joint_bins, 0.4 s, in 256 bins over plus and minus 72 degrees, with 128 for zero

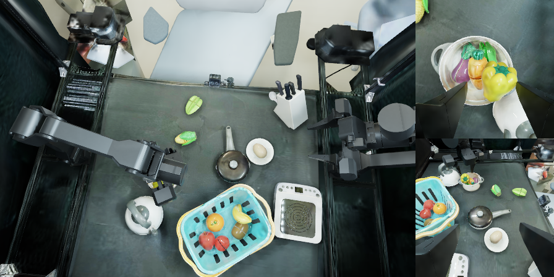R joints 4 37 64 -62 1 1, 5 -263 301, 3 81 -58, 100 -3 1, 69. L joints -19 99 78 -65 0 -39, -73 144 105, -2 -6 -100, -90 -44 4, 59. Camera -202 -8 928, 31 1 -95, 5 -100 0

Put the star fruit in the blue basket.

128 128 128 128 128 128 205 154 131 140 120 126 132 175
